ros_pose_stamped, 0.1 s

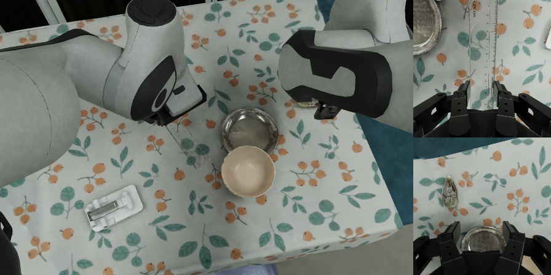R 482 -336 163, -1 -2 -100, -98 18 0, 61. L 529 -21 116, 1 2 -100, -42 91 1, 34. Camera 132 -35 866, 40 -7 -91, -18 -98 0
right_pose: {position: {x: 0.4820, y: -0.3361, z: 0.1632}, orientation: {x: 0.642, y: -0.767, z: 0.004, w: 0.007}}
right_gripper: {position: 0.0608}
left_pose: {position: {x: 0.5294, y: -0.0211, z: 0.1163}, orientation: {x: -0.214, y: 0.977, z: 0.009, w: 0.007}}
left_gripper: {position: 0.0343}

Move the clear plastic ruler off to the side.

right_pose: {position: {x: 0.5185, y: -0.3542, z: 0.1331}, orientation: {x: 0.637, y: -0.771, z: 0.000, w: 0.003}}
right_gripper: {position: 0.0610}
left_pose: {position: {x: 0.5233, y: 0.0083, z: 0.1095}, orientation: {x: -0.205, y: 0.979, z: 0.001, w: 0.002}}
left_gripper: {position: 0.0000}
